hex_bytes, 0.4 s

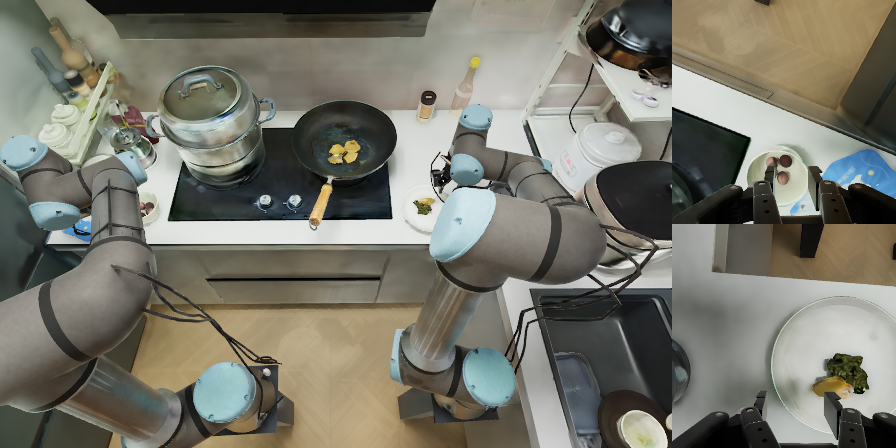R 356 966 681, 5 100 2, -100 5 -8, 55. L -630 873 557, -1 98 21, -92 7 -38, 34. Camera 1067, 0 87 50, 100 0 0

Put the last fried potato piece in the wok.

8108CE8497DE8187F15CC8008008008008008009C2
